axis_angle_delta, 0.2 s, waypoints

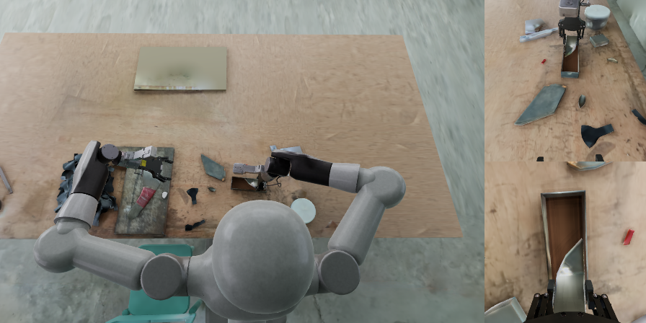R 360 -62 62, 4 21 -98, 98 -17 0, 40. L 392 328 160, -1 -70 -71, -100 1 0, 69. Camera 55 36 1179, 34 -2 -94, -2 -100 2

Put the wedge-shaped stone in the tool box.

right position: 0.0 -0.2 -1.4; rotation: 0.44 0.79 -0.42 0.5; gripper: 2.6
left position: 0.0 0.0 0.0; rotation: -0.69 0.73 0.04 0.4; gripper: 6.9
